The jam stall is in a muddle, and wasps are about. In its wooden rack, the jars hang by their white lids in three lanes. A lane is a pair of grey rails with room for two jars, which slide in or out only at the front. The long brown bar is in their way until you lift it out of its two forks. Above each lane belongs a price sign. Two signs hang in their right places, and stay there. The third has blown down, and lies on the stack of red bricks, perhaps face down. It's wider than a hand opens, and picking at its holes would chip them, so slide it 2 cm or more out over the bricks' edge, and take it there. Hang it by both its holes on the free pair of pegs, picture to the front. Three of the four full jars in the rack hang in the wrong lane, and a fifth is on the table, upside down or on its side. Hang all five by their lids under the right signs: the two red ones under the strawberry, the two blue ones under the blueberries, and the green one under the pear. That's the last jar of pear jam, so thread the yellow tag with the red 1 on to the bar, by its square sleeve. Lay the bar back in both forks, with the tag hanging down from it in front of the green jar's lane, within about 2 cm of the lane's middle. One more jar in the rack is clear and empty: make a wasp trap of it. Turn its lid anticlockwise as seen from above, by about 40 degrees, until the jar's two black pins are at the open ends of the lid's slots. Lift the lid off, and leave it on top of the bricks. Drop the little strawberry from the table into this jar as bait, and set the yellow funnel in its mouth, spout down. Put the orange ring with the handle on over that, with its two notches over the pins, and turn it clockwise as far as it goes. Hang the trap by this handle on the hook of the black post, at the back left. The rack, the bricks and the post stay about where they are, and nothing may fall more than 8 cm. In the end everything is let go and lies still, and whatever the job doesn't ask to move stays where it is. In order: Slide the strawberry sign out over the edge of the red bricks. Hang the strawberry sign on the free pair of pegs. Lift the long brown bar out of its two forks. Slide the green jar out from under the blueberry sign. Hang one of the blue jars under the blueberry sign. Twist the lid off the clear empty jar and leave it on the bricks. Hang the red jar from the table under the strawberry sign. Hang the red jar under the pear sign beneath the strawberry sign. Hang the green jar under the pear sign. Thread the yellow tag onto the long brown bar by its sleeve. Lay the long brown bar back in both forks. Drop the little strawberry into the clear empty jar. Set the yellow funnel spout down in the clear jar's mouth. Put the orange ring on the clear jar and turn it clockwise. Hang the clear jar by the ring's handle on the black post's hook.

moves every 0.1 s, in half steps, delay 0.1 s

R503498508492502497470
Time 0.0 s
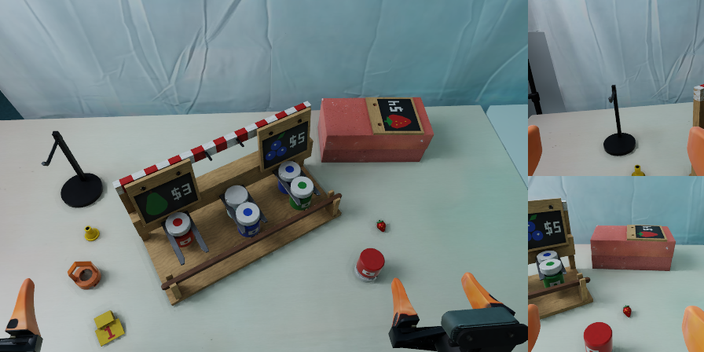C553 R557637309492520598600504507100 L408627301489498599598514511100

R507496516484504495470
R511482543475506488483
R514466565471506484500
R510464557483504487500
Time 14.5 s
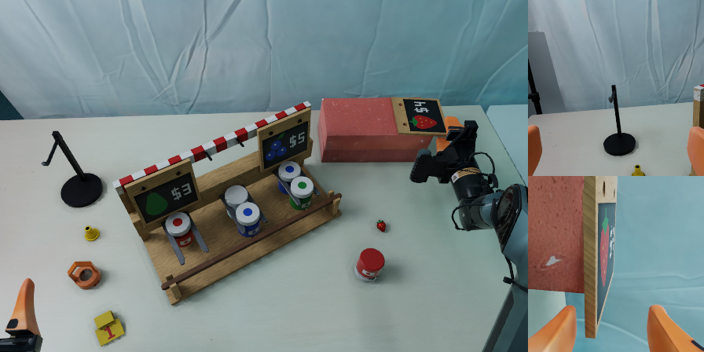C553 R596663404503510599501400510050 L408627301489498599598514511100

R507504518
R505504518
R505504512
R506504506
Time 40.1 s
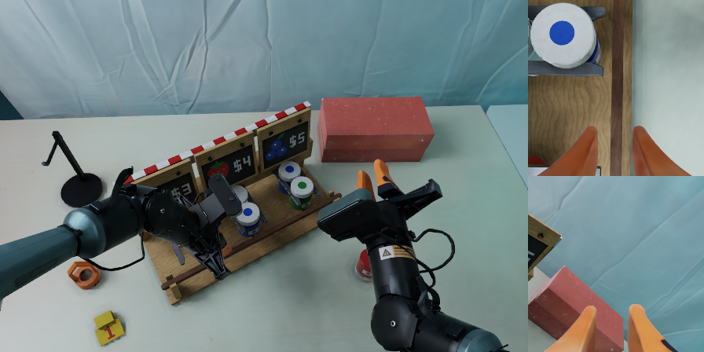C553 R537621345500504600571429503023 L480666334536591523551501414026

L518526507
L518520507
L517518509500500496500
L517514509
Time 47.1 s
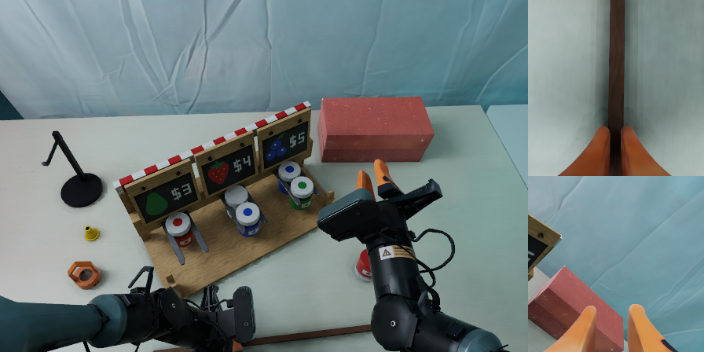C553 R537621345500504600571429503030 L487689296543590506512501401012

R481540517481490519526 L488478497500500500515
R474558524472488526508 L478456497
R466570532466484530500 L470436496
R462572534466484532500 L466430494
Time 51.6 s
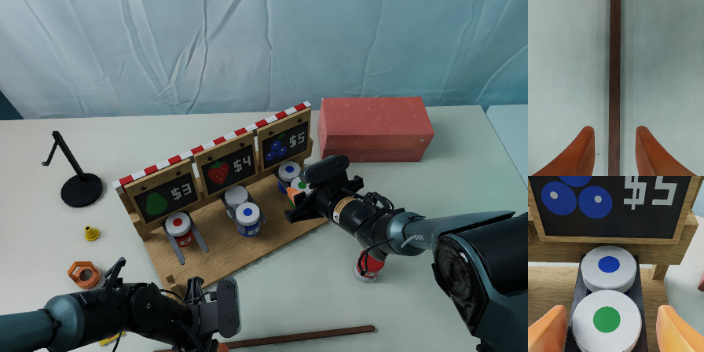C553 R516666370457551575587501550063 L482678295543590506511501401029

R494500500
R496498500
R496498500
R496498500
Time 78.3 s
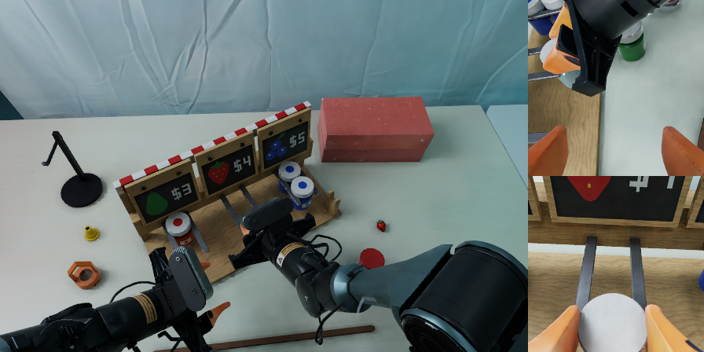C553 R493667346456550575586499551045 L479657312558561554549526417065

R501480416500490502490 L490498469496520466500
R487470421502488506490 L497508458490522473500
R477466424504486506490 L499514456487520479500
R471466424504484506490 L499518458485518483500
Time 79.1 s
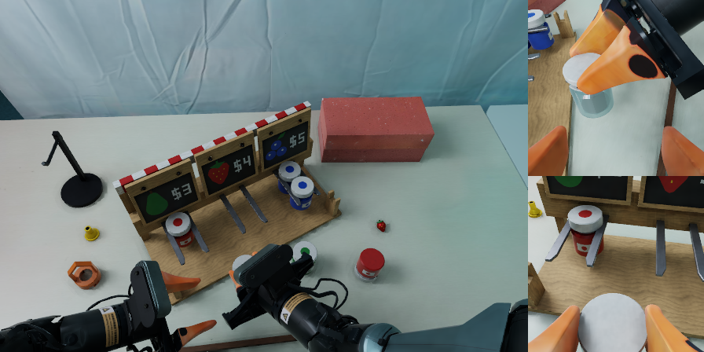C553 R488660322444548568578502563045 L476658305578547540540511409065

R482480445502488502490 L499510484490504495500
R483484451502490500490 L499510484490504495500
R488488461500492500490 L499510486492504495500
R492488467500494500490 L499508488494502496500
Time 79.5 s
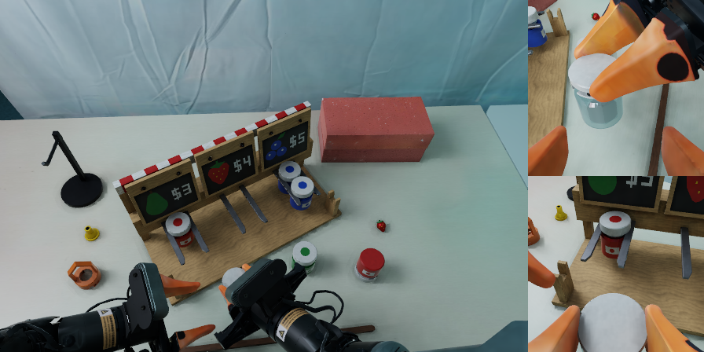C553 R484657315439546564574503568045 L476659303580547537539508408065

R494490474500494500490 L501508490494502498500
R496492476 L501506490
R497494478500494500490 L501506492
R497492480 L499506492
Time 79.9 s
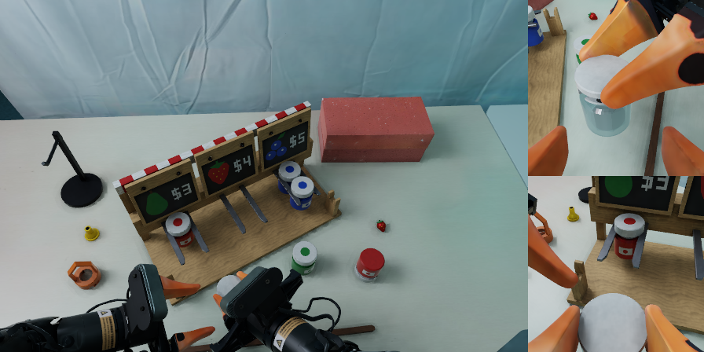C553 R482655311437546563572503569045 L476659303580547536538507408065

R497492480500494500490 L498504494
R497494480 L500504496
R499496484
R501498490
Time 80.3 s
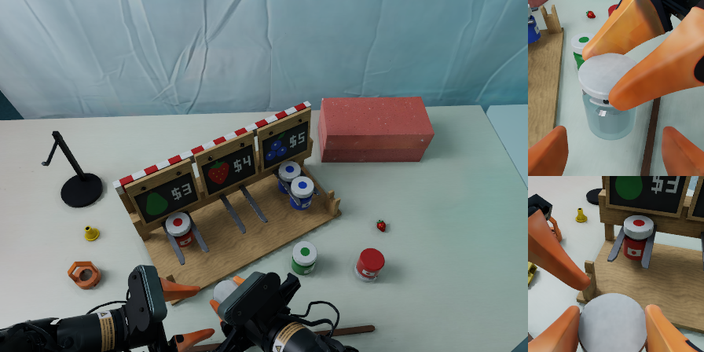C553 R481654308435545561570504571045 L476660302581547535538505407065

R502498494
R502498496
R502498496
R502496496
R502498496
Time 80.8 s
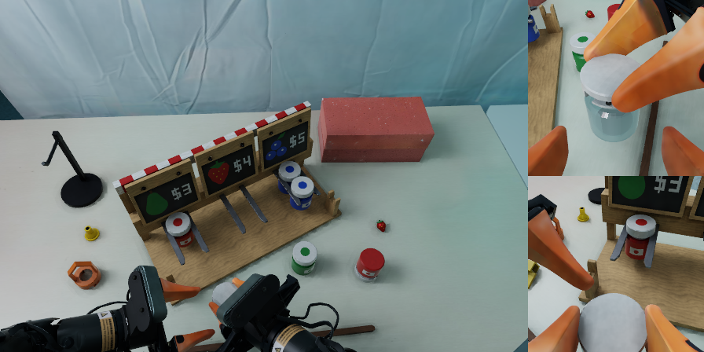C553 R481654308435545561570504571045 L476660302581547535538505407065

R502500496
hold
hold
hold
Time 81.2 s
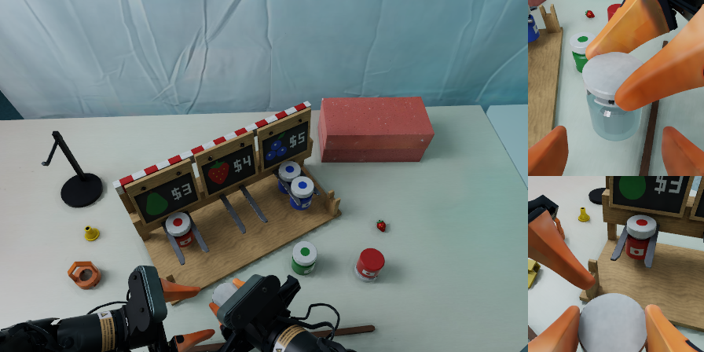C553 R482654307435546561570503571045 L476660302581547535538505407065

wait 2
L516508505498500500500
L529514512496500502500
L529512514
L529506520
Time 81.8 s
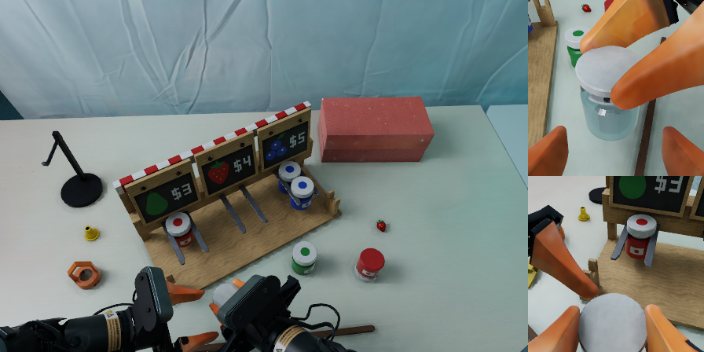C553 R482654307435546561570503572045 L478662302581549533537502407065

L525508520502498502500
L525508518
L523504518
L519504515
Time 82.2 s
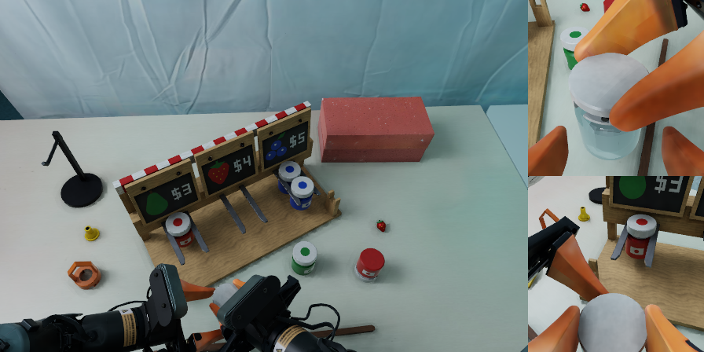C553 R482654307435546561570503572045 L482664303580549533538501407065

L517504515
L517504515
L519504515
L515500513
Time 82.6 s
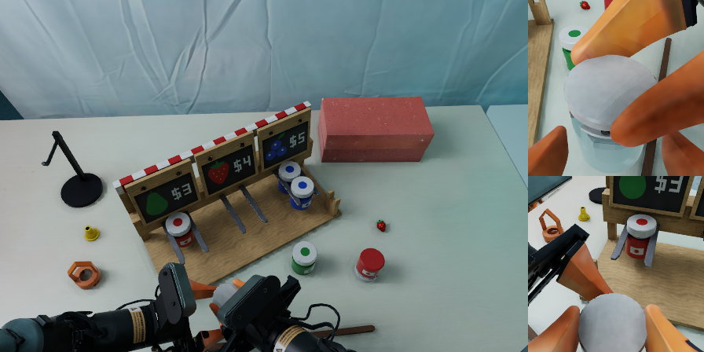C553 R482654307435546561570503572045 L484666304580550533538501408065

L511496511
L507494508
L508492506
L508492506
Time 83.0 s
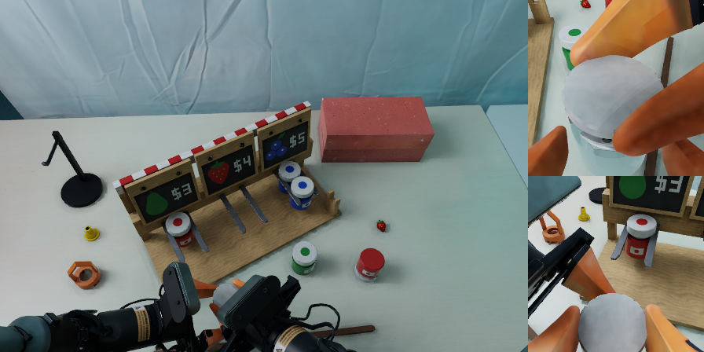C553 R482654307435546561570503572045 L485666305580550534538501408065

L506494506
L502496504
hold
hold
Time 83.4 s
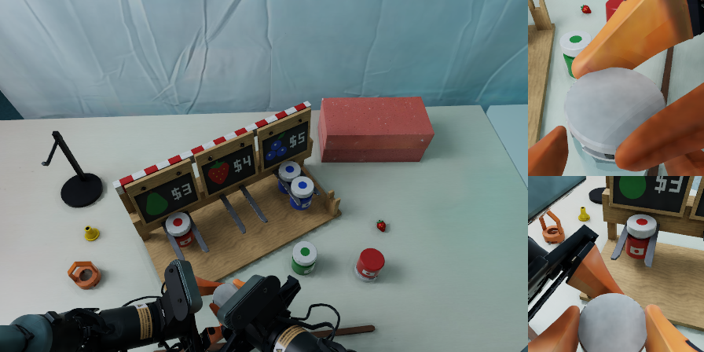C553 R482654307435546561570503572045 L486665306580549534538502408065

hold
hold
hold
hold
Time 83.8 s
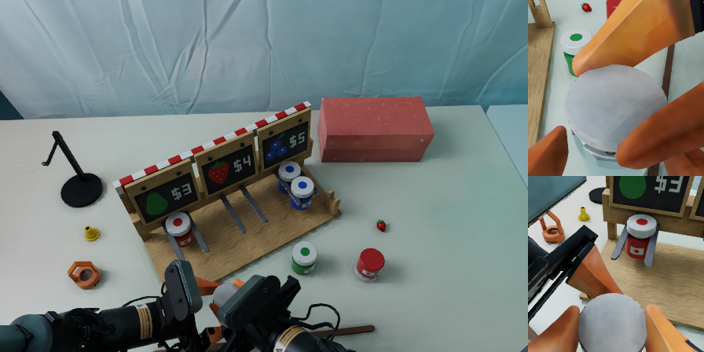C553 R482654307435546561570503572045 L485666306580550534538502408065

L500498500498500500460
L500498500498500500460
L500500500500500500460
L500498498500500498460
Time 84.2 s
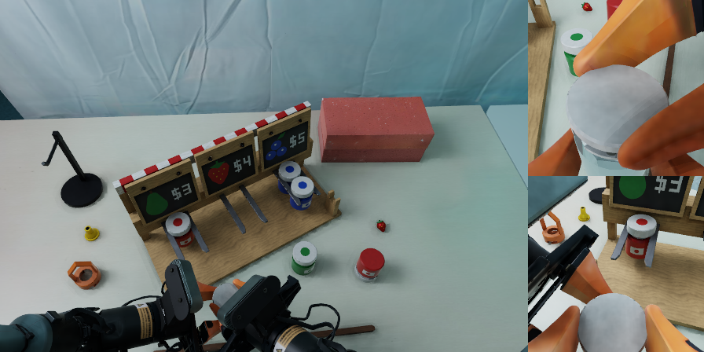C553 R482654307435546561570503571045 L485666306580550534538503408046

L500498498500500498460
L500500498500500498460
L500500498
L500500498
L500500498
L500500498
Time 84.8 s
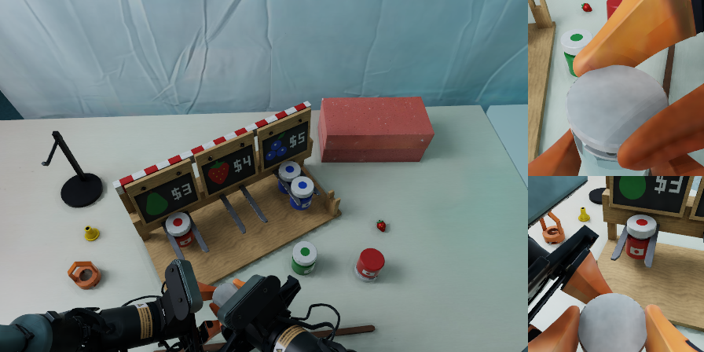C553 R482654307435546561570503572045 L485666306580550534538502408046

hold
hold
R500502500502494500490
R500500500502490500490
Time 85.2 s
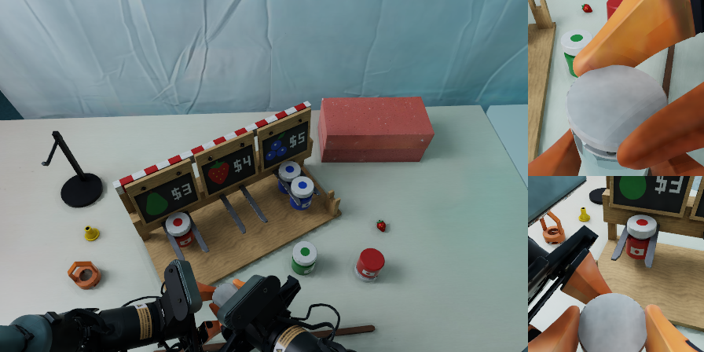C553 R481654307435545561569503572045 L485666306580549534538502408046

R500500500502478500490
R500502498502468500490
R498502496502460498490
R498502496502458500490
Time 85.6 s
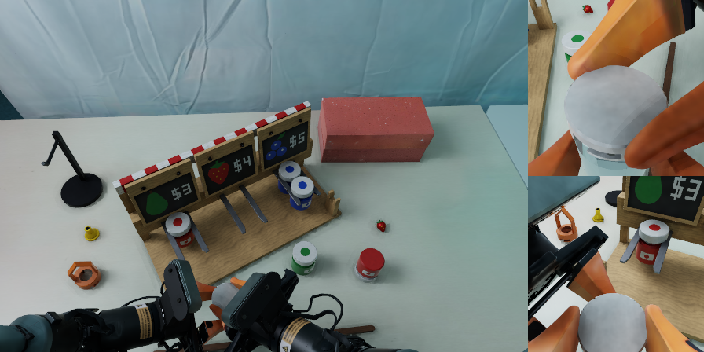C553 R481654307428544553559501580045 L485666306580549535539502408046

R500502496502456500490
R500502496502456500490
R500502496502456500490
R498502496500456500490
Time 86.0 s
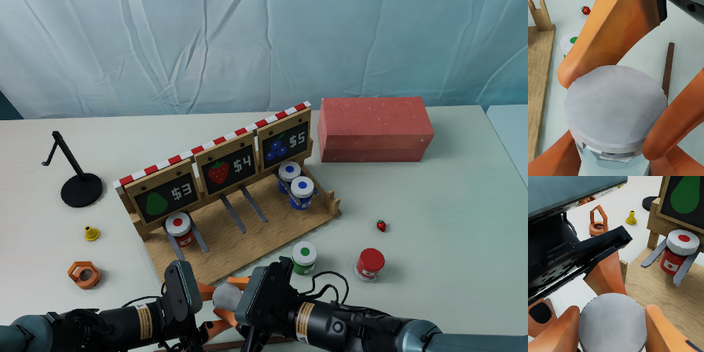C553 R481654306417544534538499593045 L486665306580549534538503408046

R498502498500462500490
R498502500500466500490
R498502500500472500490
R496502500498476500490
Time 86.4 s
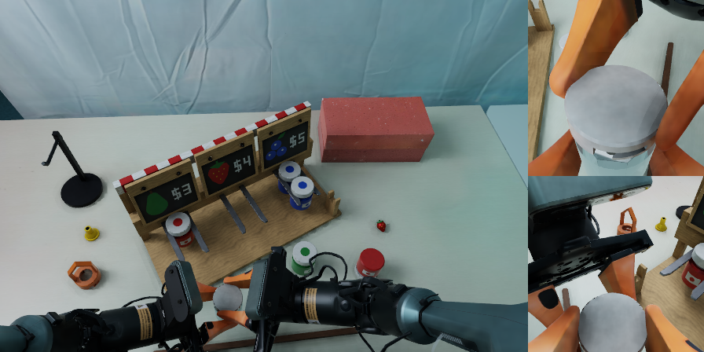C553 R481654305411543516517497599045 L486665306580549534538503407046

R496502500498478500490
R498504502498478500490
R498502502498478500490
R498502502498478500490
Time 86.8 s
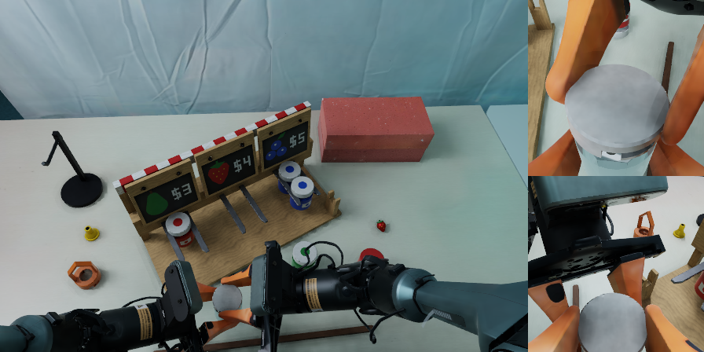C553 R481654305410543505504496600045 L486666306580549534538502408046

R498502502498480500490
R498502502498482500490
R498502502498490502490
R500500500500500500490
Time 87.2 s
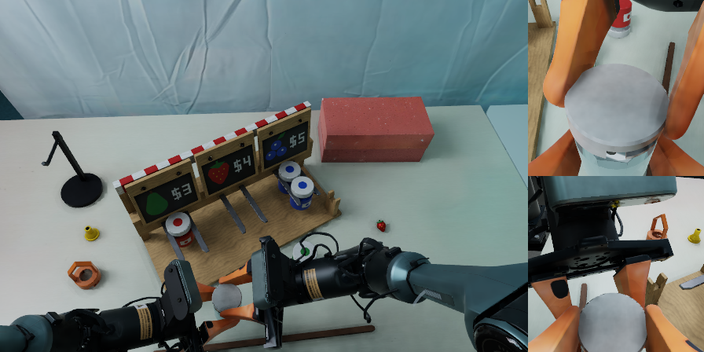C553 R481654305410543496495498600045 L485666306580549534539501408046

R500500500500500500490
hold
hold
R500500500500502500490
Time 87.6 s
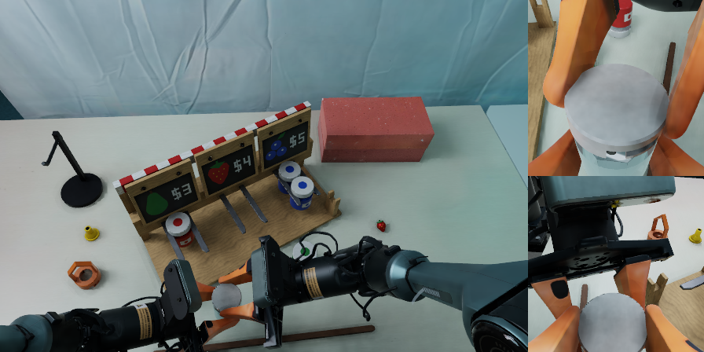C553 R481654305410543496495499600045 L485666306580549535539501408046

R500500500500506500490
R500498500500510500490
R502496502500514500490
R502492504500510500490
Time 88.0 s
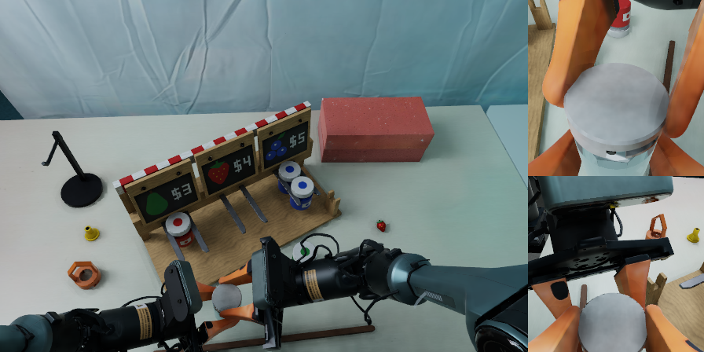C553 R481653305410543498497498600045 L485666306580549534538503407046

R502488504498508498490
R502490504
R502490504
R502488504
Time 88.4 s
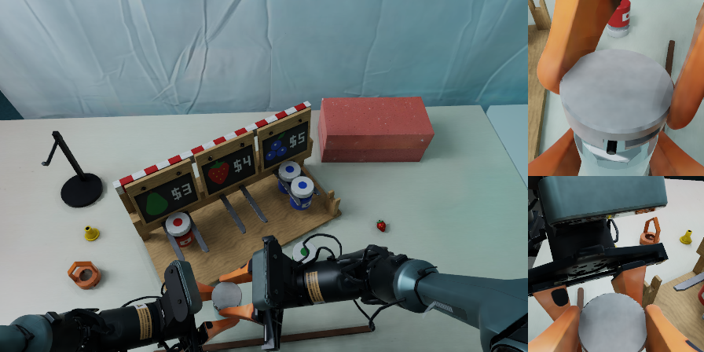C553 R481651305410543501500497600045 L485666306580549534538503407046

R502492504
R500494506
R497498508
R499498510
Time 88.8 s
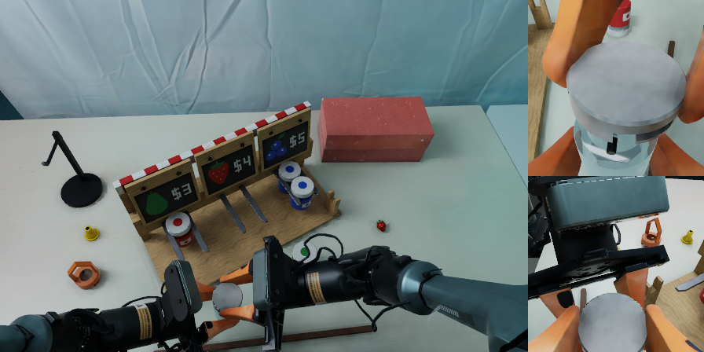C553 R482650304410543501500498600045 L485666306580549534538503408046

R499498510
R497498510
R498498506
R500498504
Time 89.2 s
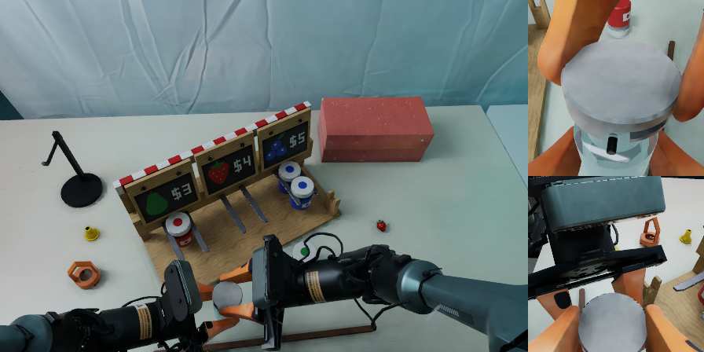C553 R481650305410543502501498600045 L485666306580549534538503408046

hold
hold
hold
hold
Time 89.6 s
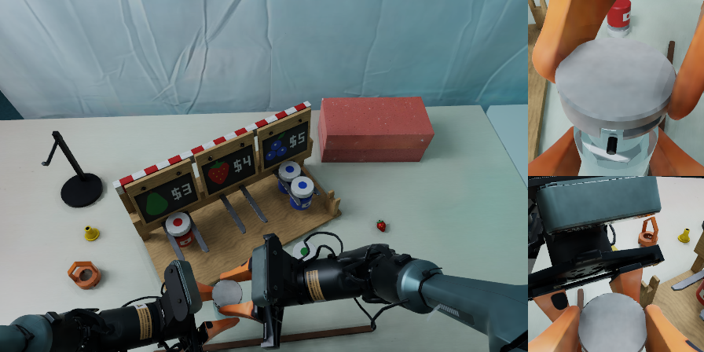C553 R481650305410544502502499600045 L485666306580549534538503408046

R507486510502502500490
R515470521500506500490
R527472546500514500490
R540482567498522500490
R545492577498526500490
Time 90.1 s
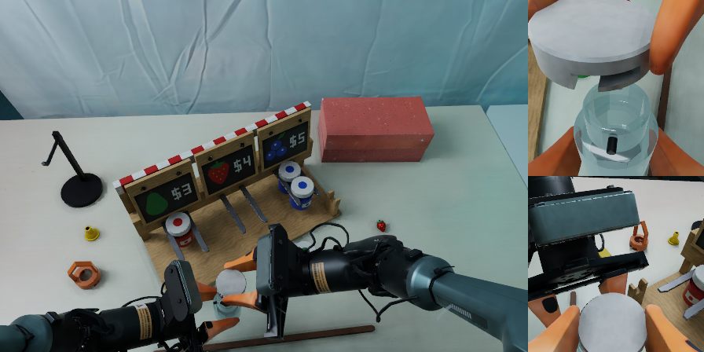C553 R484646310410543506506498600045 L485666306580549534538503408046

R533496554498518500490
R533498554498516500490 L502500502500496500490
R538500563498520500490 L502502504500494500490
R545502575496524500490 L502502506500490500490
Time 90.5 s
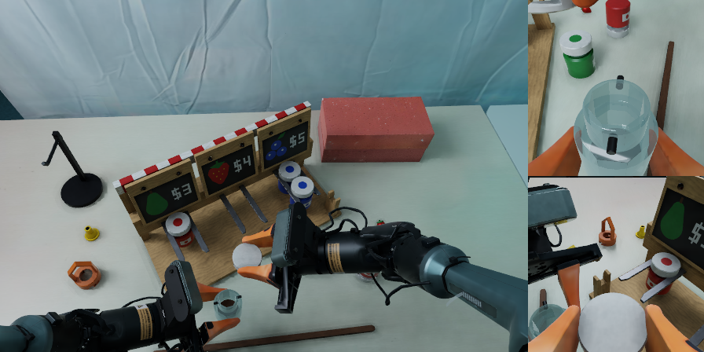C553 R490644320411543516517497599045 L486666306580549535539502408046

R533506552496518500490 L498504506500492500490
R533508554496518498490 L500508506500486502490
R538508563496520498490 L501512508500480502490
R547508579494524498490 L503516510500474500490
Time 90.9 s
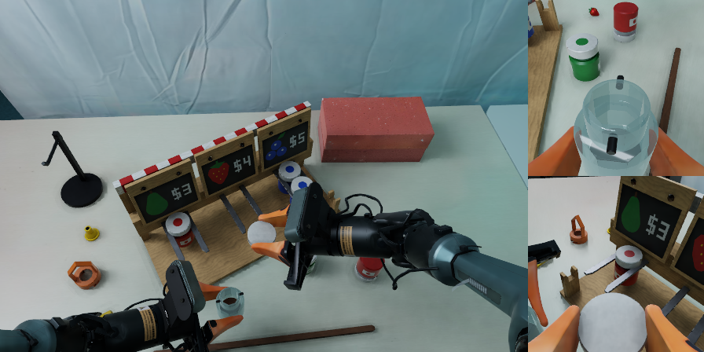C553 R495643329413543526527497596045 L487665306579548539544501410046

R534510556494518500490 L497514510500480502490
R534512556494518500490 L499514514502478500490
R538514563496520500490 L505512514502474498490
R547512579496526500490 L509514517504470498490
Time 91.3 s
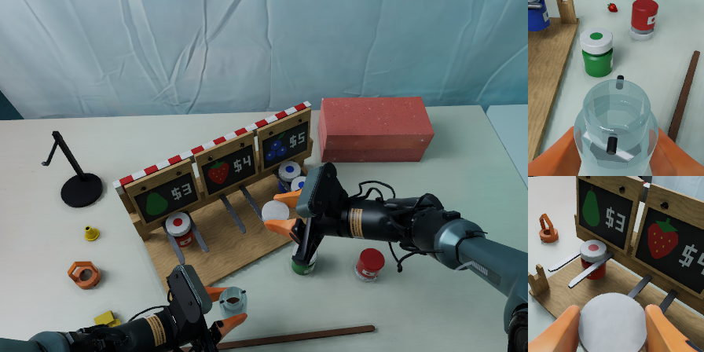C553 R501643339417543534537498593045 L488668308573549548555501416046

R536512558496520500490 L505506516504478498490
R536510560496522500490 L509506523504476498490
R540510567496524502490 L516504525504476496490
R547512579496528502490 L522508527506472496490
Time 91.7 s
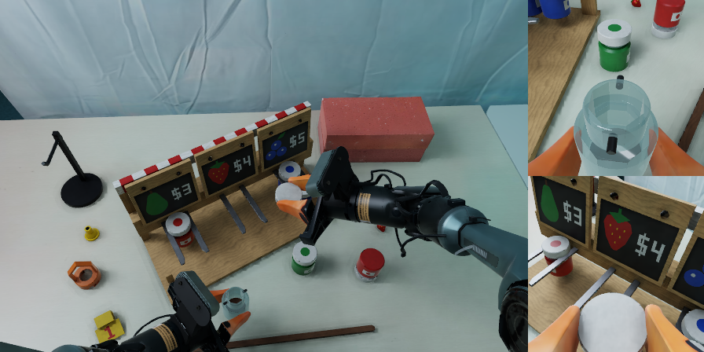C553 R506643349421544543546497589045 L488671309565549558566500425046

R536512558494520502490 L517502523506478496490
R538514559494520502490 L517504523506476496490
R542514565496522502490 L520508525506474496490
R549516577496526500490 L526512530504470496490
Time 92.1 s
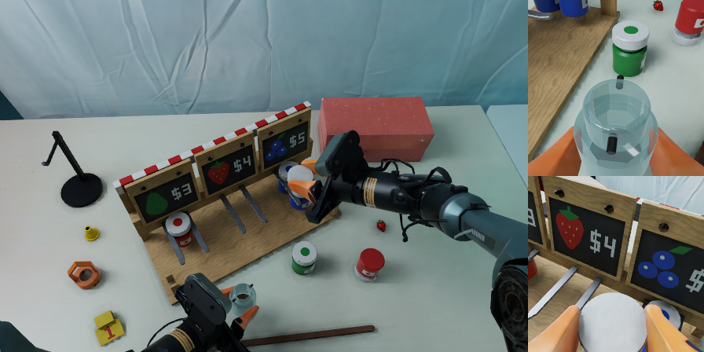C553 R512644359426544551556498583045 L491673312557548566575501434046

R538514559496522500490 L519506523504478496490
R538514559496522502490 L518508525504478496490
R542516565496524502490 L522512527506476496490
R551518579496528502490 L530518532506472496490
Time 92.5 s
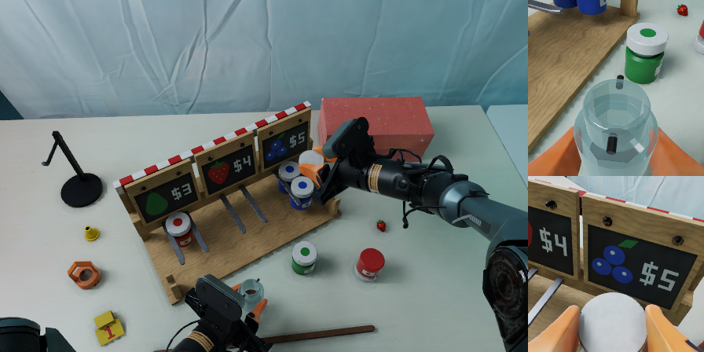C553 R518645369432545558564498576045 L494676316548547574584500445046

R540516559496522502490 L521510523504480498490
R540518559496522502490 L519514521504482498490
R542520563496522502490 L519520521504482498490
R551522577496526502490 L525528524504480498490
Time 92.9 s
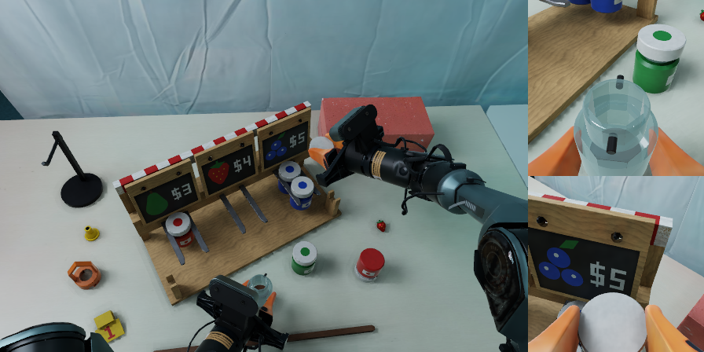C553 R523646379440545565573498569045 L498680319539545580590499456046

R557524582496530502490 L517528519504486500490
R557524582496530502490 L509526513504492500490
R557526582496530502490 L505524508
R557526580496530502490 L506512504
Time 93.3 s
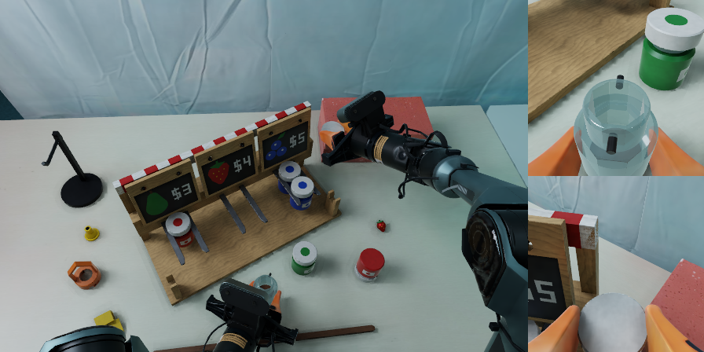C553 R531648392449546573581498558045 L500686321533545583593500463046

R557528580496530502490 L508500505
R555528576496528502490 L506498502
R543524553496520502490 L506500500
R537528542496518502490 L506500500
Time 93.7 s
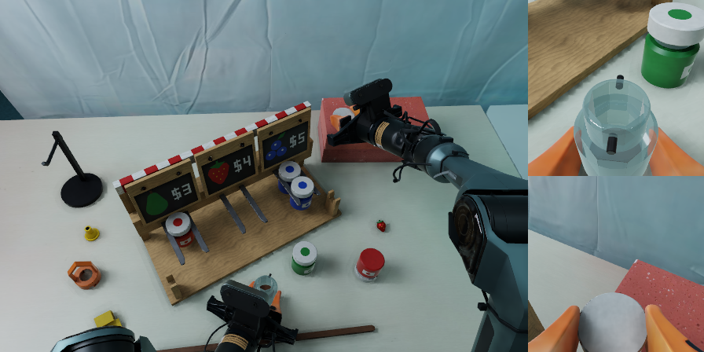C553 R538651405460546579589498546045 L500687322532544584593500464046

R532532538496516502490 L506500502
R532534538496514502490 L504500500
R528532534496514502490
R524528526498512502490
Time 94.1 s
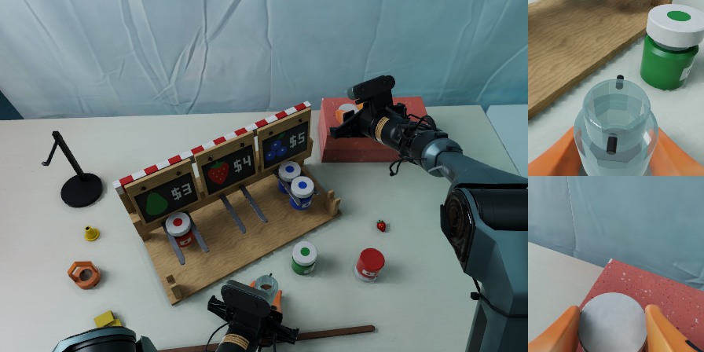C553 R542655411466547581592498540045 L500687322532544584593500464046

R519528515498508502490
R513528509
R512530505
R510528505
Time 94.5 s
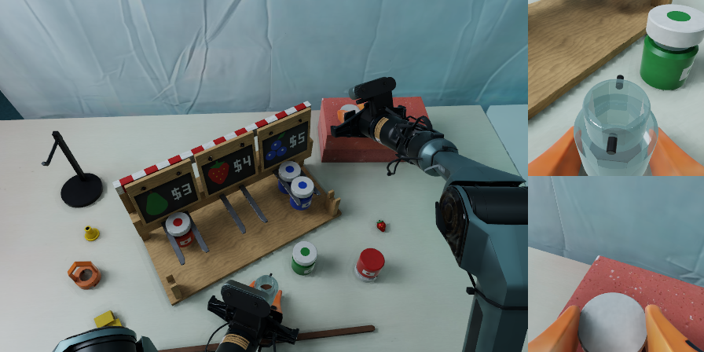C553 R544658413468547582593500536045 L500687322532544584593500464046

R510528503
R508528503
R508522501
R506516500
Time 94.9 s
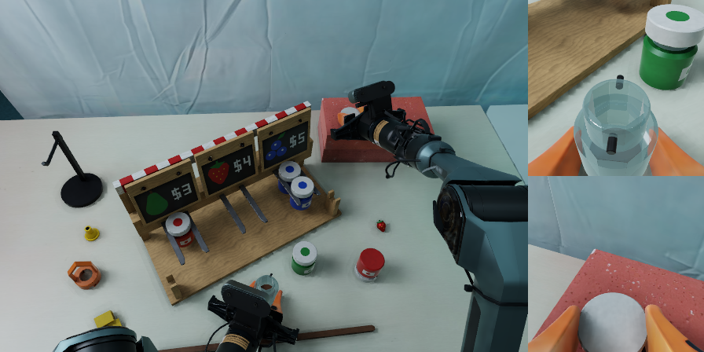C553 R544660414469548582593499536045 L500687322533544584593500464046

R504514498
R504514498
R504514498
R504514498
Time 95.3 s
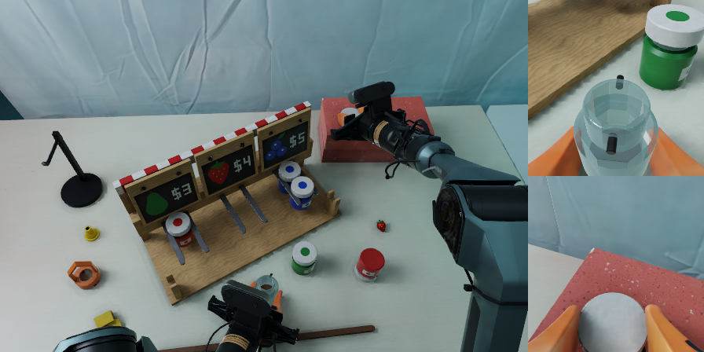C553 R544660414469547583593499536045 L500687322533544584593500464046

R504512498
R502508498
R502506498
R500504498
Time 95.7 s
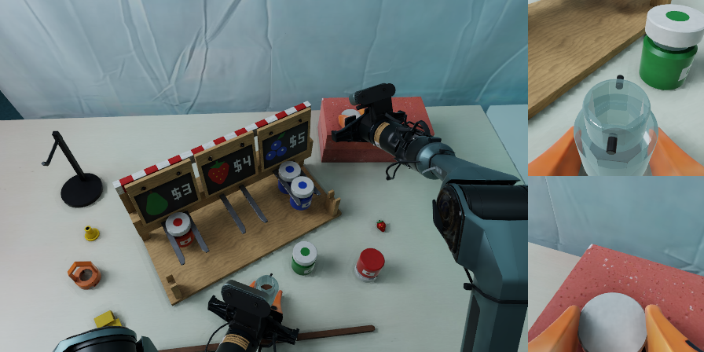C553 R545662414469548582593499536045 L500687322533544584593500464046

hold
hold
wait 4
R500500500500500500519 L500500500500500500521
R500500500500500500519 L500500500500500500521
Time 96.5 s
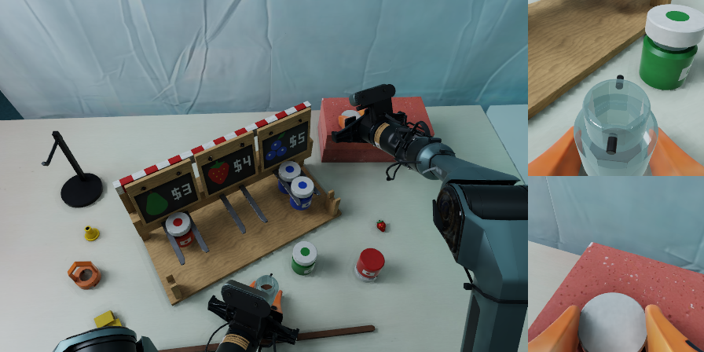C553 R545662414469548582593499536046 L500687322533544584593500464048

R500500500500500500517 L500500500500500500518
hold
hold
hold
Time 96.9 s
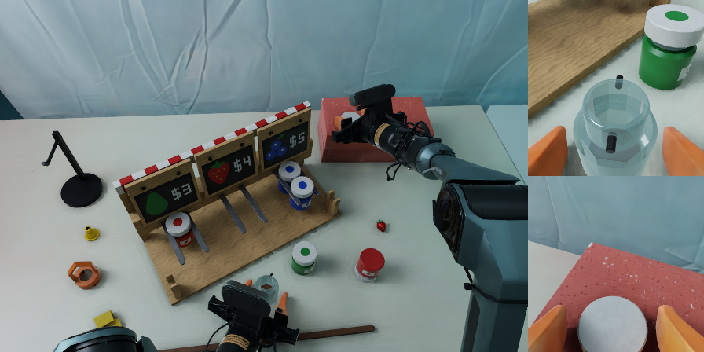C553 R545662414469548582593499536063 L500687322533544584593500464066

hold
R507484480 L493486482
R514470463 L484474463
R519456455 L479452449498502502500
R519442457 L473438446498502502500
R512448465 L475442454498502504500
